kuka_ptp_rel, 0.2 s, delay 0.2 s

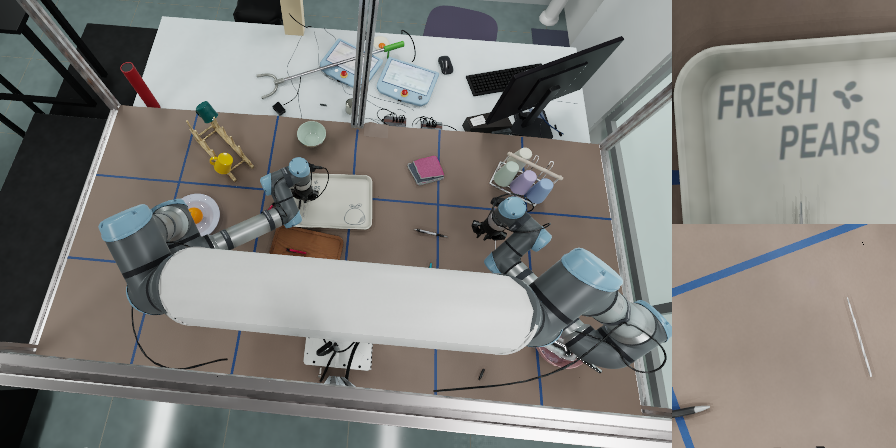R joints 55 -99 113 -75 124 65, 405 -549 145, 0 -2 -100, -35 -94 1, 26. L joints -41 -130 -73 -105 -118 -59, 557 196 22, 0 -1 -100, -2 -100 1, 3. Camera -146 8 1650, 35 2 -94, 8 -100 1

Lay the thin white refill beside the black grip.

R: GRIP(26.2)
L: GRIP(0.0)
